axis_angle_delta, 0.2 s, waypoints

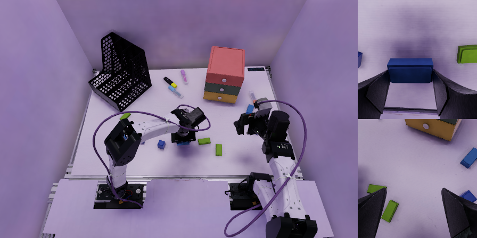R 265 -264 187, 86 33 -39, 30 -94 -13, 82. L 236 9 53, 33 3 -94, 7 -100 -1, 62. Camera -185 8 952, 52 2 -86, 0 -100 -2

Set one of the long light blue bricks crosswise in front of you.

right position: 0.0 0.0 0.0
left position: 2.7 -1.9 0.4; rotation: 0.06 0.13 -0.99 1.3; gripper: 4.8
